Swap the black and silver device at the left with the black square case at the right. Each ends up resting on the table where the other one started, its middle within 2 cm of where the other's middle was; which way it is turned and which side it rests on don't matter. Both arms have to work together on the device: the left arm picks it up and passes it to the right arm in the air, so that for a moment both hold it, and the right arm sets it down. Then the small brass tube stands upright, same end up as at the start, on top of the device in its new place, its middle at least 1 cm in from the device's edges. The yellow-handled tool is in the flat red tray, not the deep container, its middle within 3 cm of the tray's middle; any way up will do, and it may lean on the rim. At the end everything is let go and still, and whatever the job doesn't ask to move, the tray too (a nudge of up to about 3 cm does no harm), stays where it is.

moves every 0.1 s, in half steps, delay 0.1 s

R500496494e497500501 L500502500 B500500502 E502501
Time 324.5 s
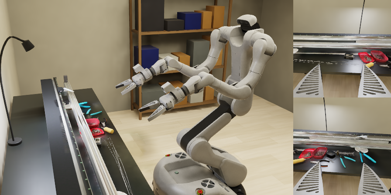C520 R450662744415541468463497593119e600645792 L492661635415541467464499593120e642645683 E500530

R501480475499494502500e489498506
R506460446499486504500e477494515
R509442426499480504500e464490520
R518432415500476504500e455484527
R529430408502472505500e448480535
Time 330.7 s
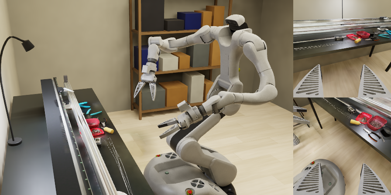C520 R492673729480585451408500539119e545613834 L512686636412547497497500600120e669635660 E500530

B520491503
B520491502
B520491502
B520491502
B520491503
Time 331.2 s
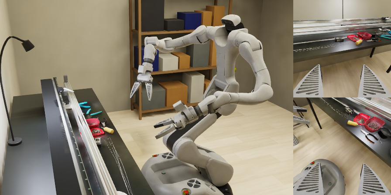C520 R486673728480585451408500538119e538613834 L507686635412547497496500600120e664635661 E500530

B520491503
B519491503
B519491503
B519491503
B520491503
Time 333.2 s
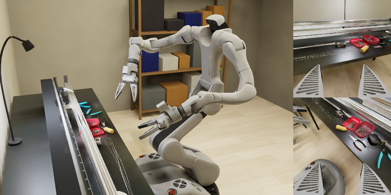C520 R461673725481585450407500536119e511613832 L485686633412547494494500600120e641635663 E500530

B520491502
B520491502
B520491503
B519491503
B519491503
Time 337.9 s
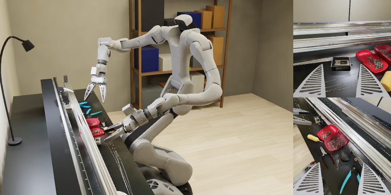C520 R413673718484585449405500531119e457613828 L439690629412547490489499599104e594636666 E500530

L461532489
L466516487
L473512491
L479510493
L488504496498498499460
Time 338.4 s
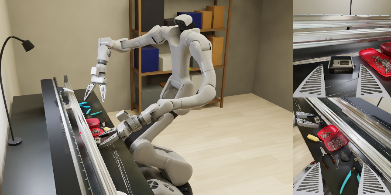C520 R413673718484585449405500531119e457613828 L432697627412547490488499599104e586638665 E500530

L495500497498498499460
L499502497500500500460
L499502497500500500460
L499502497500500500460
L501502498498500499460
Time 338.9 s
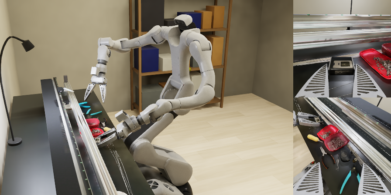C520 R413673718484585449405500531119e457613828 L430697627412547489487499599079e584638665 E500530

L503492499
L506480501
L513462502
L518452509
L519460512
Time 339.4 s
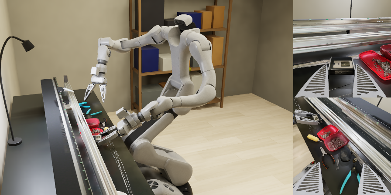C520 R413673718484585449405500531119e457613828 L432692627412547489487500599079e586638665 E500530

L514472512
L508488506
L503494504
hold
hold
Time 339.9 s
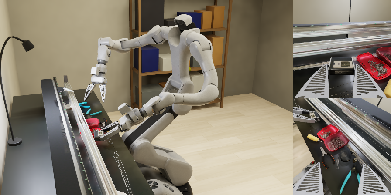C520 R413673718484585449405500531119e457613828 L435687629413547489487501599079e590637665 E500530

hold
hold
hold
hold
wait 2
R505498487503502499460 L503496515500504500490
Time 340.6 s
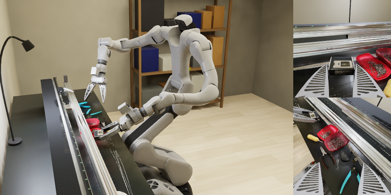C520 R413673718484585449405500531119e457613827 L435687629412547489487500599079e590637665 E500530

R512496472503504499460 L506490528500510500490
R524486449503504499470 L509486552503518499490
R532488438506506496494e481486432 L511482566500524500490
R526488446505504498500e480474447 L510486555500520500490
R510474442504506502500 L504488554500520500490
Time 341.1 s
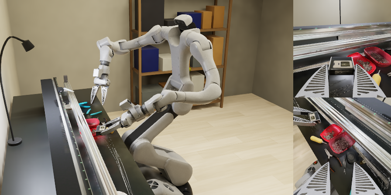C520 R420672709484588455406501535068e455612815 L437683640412547501501499600079e593634663 E500530

R520478436504508500500 L501486564500524500490
R525482434504506500500e484464444 L497486562500524500490
R525482434505506498500e483452446 L495486558499524502490
R516468430503510499500 L493486562499524502490
R519472433503508499500 L493490553499522502490
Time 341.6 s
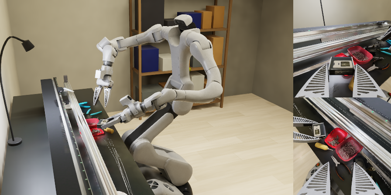C520 R426670695483591461409500542068e452604801 L437681656414547520522499598079e592630659 E500530

R526482437504506500500e494454441 L491490552499522502490
R525484443504506500500e495448448 L491494547500522500490
R510472445502506501500 L491494540497520501490
R507480461 L493494523497512501490
R508490475500502500500 L494496520497510501490
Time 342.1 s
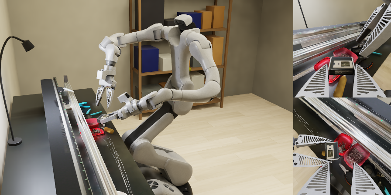C520 R432667683482592466411500545068e452596788 L435679668418546534538499593079e588628656 E500530

R508496484e493462492 L495500522498512499490
R505498487501502498500e488454496 L495498518497510501490
R496480482 L495496511497508501490
R498486486 L498502512500508500490
R503496490e496468495 L497500510499506502490
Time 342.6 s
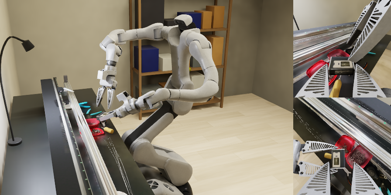C520 R433667681482593466411500546068e451590786 L435679673421546540544498590079e586627655 E500530

R502498492e493462496 L496500512497506501490
R497484485499502502500 L497502514498506499490
R501490489 L496500507
R500496496
Re497484501 L500506500
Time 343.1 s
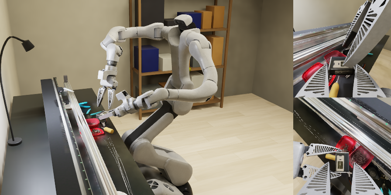C520 R434666679482593467411500546068e451585785 L434678676422546543547499588079e584627655 E500530

Re497484501 L502506501
R499492493 L503506499
R501496494 L500504500
R502498496
hold
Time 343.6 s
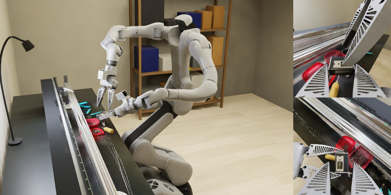C520 R434666679482593467412499547068e451584785 L434678676422547543548499588079e584627655 E500530

hold
hold
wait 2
R497514496
R495526493
R489538490
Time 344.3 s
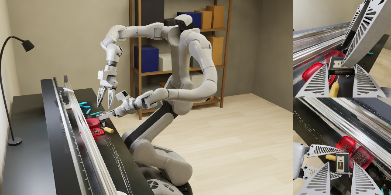C520 R434667678482593467412500547068e451584784 L434678676422547543548499588079e584627655 E500530

R492540489e505504487
R494536490e504502488
R489516487
R491516491
R496518495
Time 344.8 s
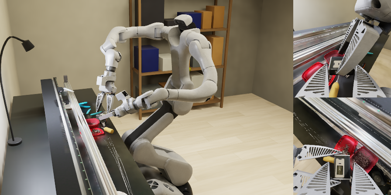C520 R432674676482593467412500547068e452586782 L434678676422547543548499588079e584627655 E500530

R496518495
R495516497
R495514497
R495516497
R495516497
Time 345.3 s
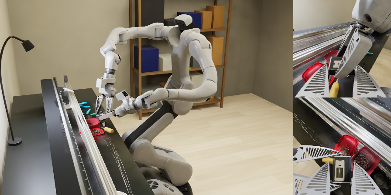C520 R432678675482593467412500547068e453587781 L434678676422547543548499588079e584627655 E500530

R496510498500500500460
R497506501500500500460
R500504500500500500460
R498504499500500500460
R498502499500500500460
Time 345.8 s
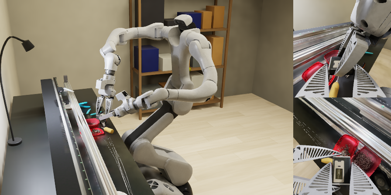C520 R431679675482593467412500547055e453588780 L434679676423547543548499588079e584627655 E500530

hold
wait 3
L500498500500502500523
L500498500500502500523
L500498500499500502521
hold
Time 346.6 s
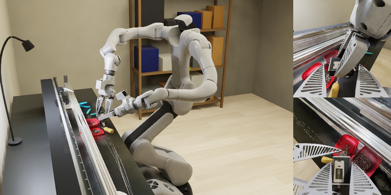C520 R431679674483593467412500547055e453588780 L434678676423547543548499588098e583626654 E500530

hold
hold
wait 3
R485500508
R471500517
R453502534
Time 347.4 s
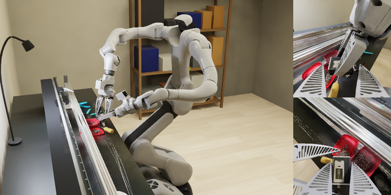C520 R429679676483593466411500546055e453588782 L434678676422546543548500588100e584627655 E500530

R444502548
R449502546
R466504552500496500490 L492502507497502496484
R478506565500494500490 L486502515496502494484
R480506573503496499490 L483498516495502493494
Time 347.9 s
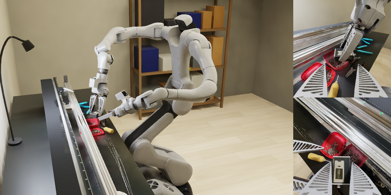C520 R419680686483592466411500545055e450587790 L433679677423548543549500587086e582626654 E500530

R480506573501496498490 L471498526492504489500
R482506574500494500490 L461500536488506485500
R482508574 L454490537487504486500
R483508572500496500490 L449486537485504486500
R482508574500494500490 L449488541483506485500
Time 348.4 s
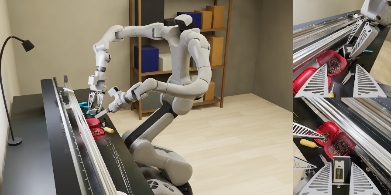C520 R415682703484593465409500541055e447587807 L426681686432561541552501585083e568624652 E500530

R485506573e504508563 L447482538484506487500
R485506573501496498490e505508561 L448486536485506486500
R488510575501494498490 L448490541483506485500
R487508572501496498490 L448486540484506487500
R487508572501496498490 L458502533488506492500
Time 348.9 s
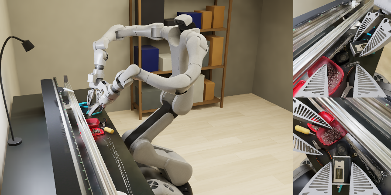C520 R411684722486593465406500535055e448587823 L414681698445577533558507581083e543616654 E500530

R485506569500496500490 L471518521492504494500
R489504562500496500490 L482526518494502495500
R491502543 L486518515496502495500
R492500532498498499490 L492508507
R495502527 L496500500
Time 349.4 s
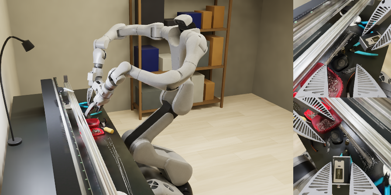C520 R408685735488593465405500532055e451587833 L410686701449580531560508579083e533613658 E500530

R495502522
R495500518500498500490
R497500514
R498500512
R498500512
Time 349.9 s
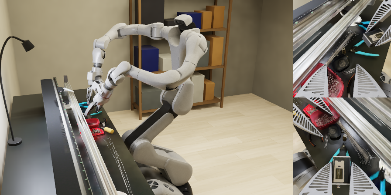C520 R407685741488593465405500531055e452586838 L409686701449580530560508579083e532612658 E500530

R499500511
R499500511498498499490
R499500506
hold
hold
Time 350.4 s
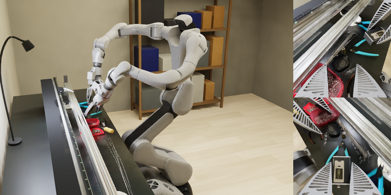C520 R406685743489593465405500530055e453586840 L409686701449580531561508579083e532613658 E500530

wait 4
L496508503504500505506
L491514504508502511506
L486534506511502514500
L482546513514500516500
L481546519512500508500
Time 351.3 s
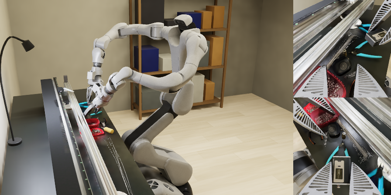C520 R406685743489593464405500530055e453586840 L406689702443574535561510579088e536617659 E500530

L481542524
L486536515
L487528507
L494518499498498499460
L498510495498498499460
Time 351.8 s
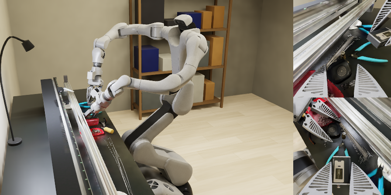C520 R406685743489593464405500530055e453586840 L402696707441571538561508579074e534620663 E500530

L501506494500498500460
L501506494500498500460
L502506496498498499460
L507490499
L512474502
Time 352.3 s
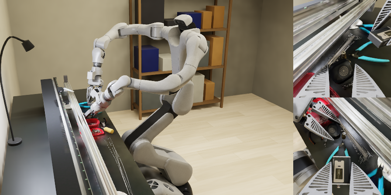C520 R406685743489593464405500530055e453586840 L402696707441571538561508579073e535620663 E500530

L517456502
L524450506
L528456507
L529464506
L518480505
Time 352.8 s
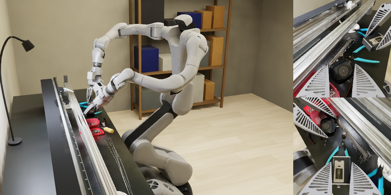C520 R406685743489593464405500530055e453586840 L407685706440572536560510579073e538620660 E500530

L508494506
L505498507
L503498506
L503498506
L503498504
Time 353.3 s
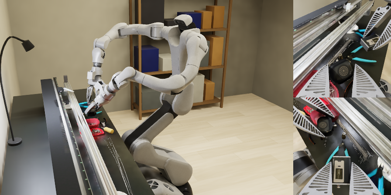C520 R406685743489593464405500530055e453586840 L408684707441572537560509579073e539620659 E500530

hold
hold
hold
R498500481 L506500485502494501490
R499500463 L514498469500488500490
R499500441500504500490 L522504448498482499490
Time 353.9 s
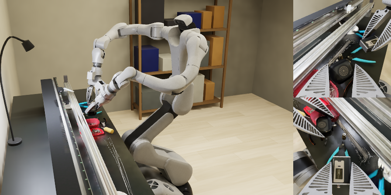C520 R406685741489593464405500530055e452586838 L409683705440571536558508581073e541621658 E500530

R498500429 L527502439500478500490
R500502430502502501490 L529506439501478498490
R498502429500504500490 L532510442501478498490
R500502426 L530508437498476499490
R501502424501504498490 L532510438499476497490
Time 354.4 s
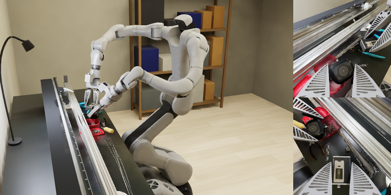C520 R405685723487592464406500534055e448588822 L416683688433571522539509592073e552626658 E500530

R502500452 L520508465501486498490
R502506452 L521508464500486500490
R498510438500502500490 L524504445500478500490
R501510424500504500490 L529508436501474498490
R499522445 L528508440501476498490
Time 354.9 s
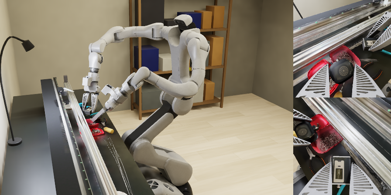C520 R404686710486593465407500536055e447589810 L421683675431571511524508597073e559630659 E500530

R500532466 L529508439498476499490e528516507
R497538480 L528508438498476499490e527516509
R498534490 L528508433500476500490
R500526496 L527508435500476500490
R500520496 L527510435498476499490
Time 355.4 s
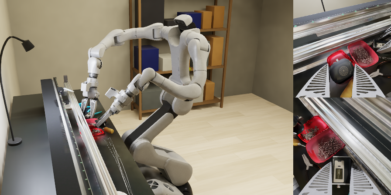C520 R403693703486593465407500537055e448593801 L429684657430571495501508600073e564635663 E500530

R501520498 L518514430498474499490
R500520500 L511518427500474500490
R500520500 L508520428501476498490
R500514500500500500514 L498524429498478499490
R502508501500500500509 L490526427498478499490
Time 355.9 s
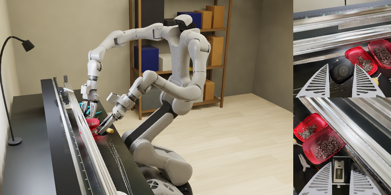C520 R403697702486593465407500537055e449595800 L432688641433572482482508598073e565639667 E500530

R501504503501500498508 L484526431500480500490
R501504503 L484526440499484502490e480496499
R501504503 L485528447497486501490e486494497
R502490510 L490526468497492501490
R504476513 L493522487
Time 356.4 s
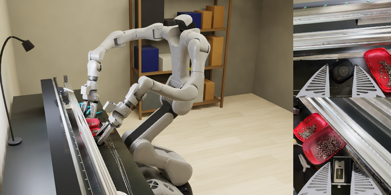C520 R403697702487593465407500536062e449595800 L429695627436572472468508594073e561639668 E500530

R507452517 L497512496500498500514
R508436520 L501510498501498498513
R496446525497514501500 L503510499501498498512
R485462528497530501500 L502502496
R481480533497536501500 L513488500e512496490
